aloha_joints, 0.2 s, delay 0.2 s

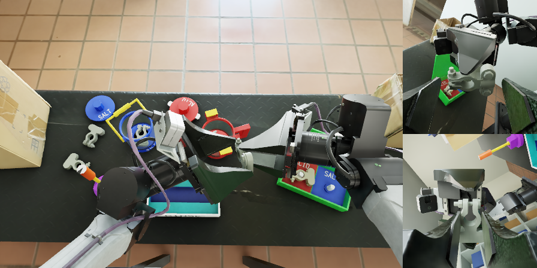R joints 1 73 47 -18 -67 73, 257 -53 239, 25 93 -27, -47 -13 -87, 28. L joints -25 75 22 71 40 -41, 246 -31 247, 37 -90 22, -84 -23 48, 83. Camera 102 30 702, 38 1 -93, 1 -100 0
[-0.444, 1.315, 0.380, 1.236, 0.707, -0.722, 0.96, 0.026, 1.283, 0.825, -0.319, -1.178, 1.268, 0.33]

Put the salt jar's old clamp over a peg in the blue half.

[-0.370, 1.245, 0.317, 1.161, 0.794, -0.728, 0.96, -0.058, 1.292, 0.884, -0.627, -1.209, 1.005, 0.00]
